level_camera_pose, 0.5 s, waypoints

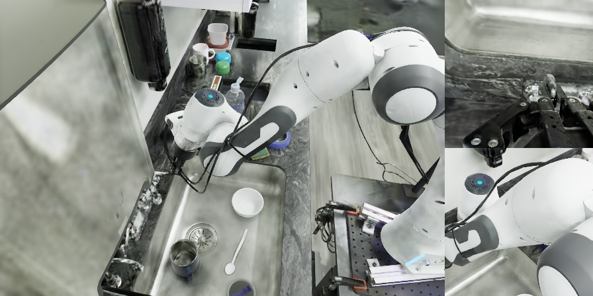R -158 750 577, -37 92 8, -11 4 -99, 11. Camera 992, 0 74 67, 100 0 0
R461687394463592508489504401011

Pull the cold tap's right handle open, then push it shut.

R461687399463593507511512401026
